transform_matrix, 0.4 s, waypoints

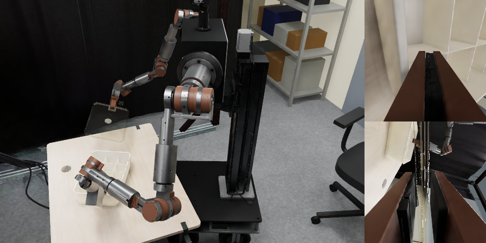R 564 -243 147, -6 100 0, -30 -2 96, 10. L 501 353 75, -3 -57 -82, -4 -82 58, 0. Base. Camera 134 1371 1153, 2 -83 -56, -100 -2 0
right matrix: -0.953 -0.295 -0.062 0.564 -0.059 -0.020 0.998 -0.243 -0.296 0.955 0.002 0.147; gripper: 0.010
left matrix: 0.999 -0.045 -0.028 0.501 -0.053 -0.817 -0.575 0.353 0.003 0.575 -0.818 0.075; gripper: 0.000
base: 0.000 0.000 0.000

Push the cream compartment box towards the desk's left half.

right matrix: -0.989 -0.129 -0.078 0.566 -0.078 -0.008 0.997 -0.245 -0.129 0.992 -0.003 0.128; gripper: 0.000
left matrix: 1.000 -0.028 -0.011 0.492 -0.029 -0.816 -0.577 0.367 0.007 0.577 -0.817 0.076
